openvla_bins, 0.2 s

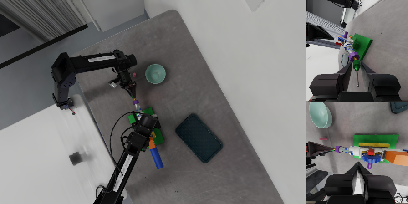R -66 111 752, -9 -14 99, 35 92 16, 0. L -110 -34 845, 34 89 31, -48 -11 87, 21. Camera 936, 0 -11 -99

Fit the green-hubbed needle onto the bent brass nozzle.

128 128 128 128 128 128 0 129 127 130 115 96 117 110
